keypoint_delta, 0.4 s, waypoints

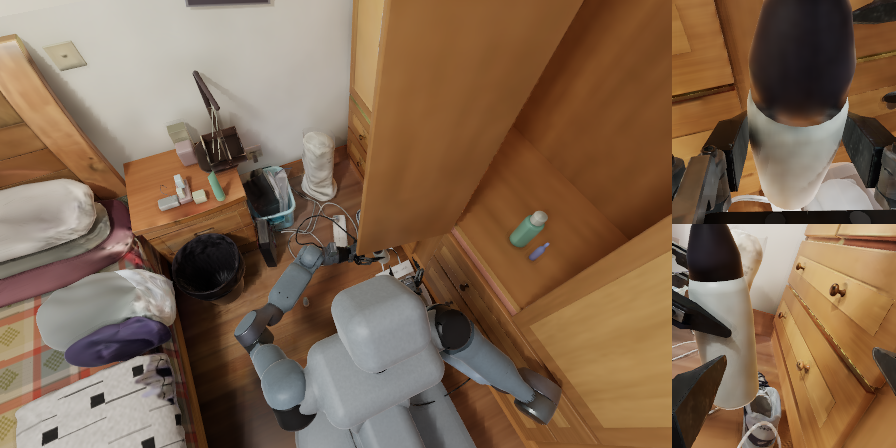R 258 1238 575, -23 4 97, 89 -39 23, 94. L 186 1253 626, 97 19 18, 17 9 -98, 54. Camera 1632, 0 86 52, 100 0 0

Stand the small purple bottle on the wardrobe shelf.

R467537515470516471471523507 L500500500494496539508503460
